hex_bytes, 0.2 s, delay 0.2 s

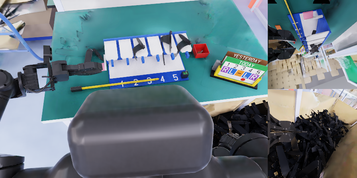R 544 903 223, 64 71 31, -33 61 -72, 4. L -143 595 438, 92 26 30, 33 -92 -21, 24. Camera 775, 0 87 50, 100 0 0

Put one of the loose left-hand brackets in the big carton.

80080080080080080096A82C7C77F38797EA82C82C
